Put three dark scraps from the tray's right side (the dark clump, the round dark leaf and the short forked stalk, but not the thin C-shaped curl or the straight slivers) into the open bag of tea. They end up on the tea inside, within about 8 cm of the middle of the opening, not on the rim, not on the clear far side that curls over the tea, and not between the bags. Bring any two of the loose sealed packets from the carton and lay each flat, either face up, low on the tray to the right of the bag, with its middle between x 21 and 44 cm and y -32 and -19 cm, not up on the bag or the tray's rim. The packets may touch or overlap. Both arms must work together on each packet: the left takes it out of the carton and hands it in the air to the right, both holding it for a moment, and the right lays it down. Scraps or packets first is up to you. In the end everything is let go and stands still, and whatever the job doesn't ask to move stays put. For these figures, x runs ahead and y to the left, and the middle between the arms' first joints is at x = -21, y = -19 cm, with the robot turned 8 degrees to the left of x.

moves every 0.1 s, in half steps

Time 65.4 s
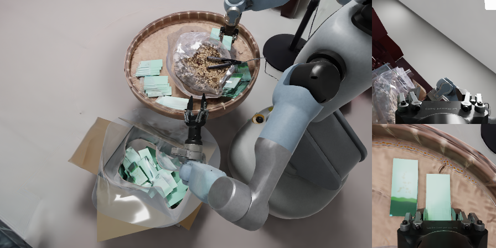C563 R557746499504598521597501478051e642654492 L512695385510468594564429469070e533646273

Le518510493
hold
hold
hold
R500500500500500500517
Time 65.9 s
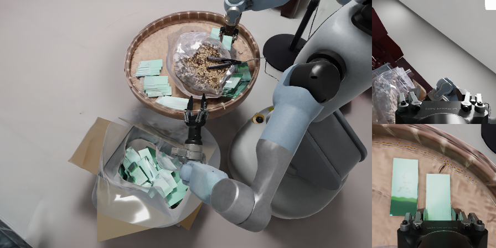C563 R557746498504598521597501478053e642654492 L512695385510468594564429469070e535647272

R500500500500500500517
R501500502500500500514
R501500502500500500505
hold
hold
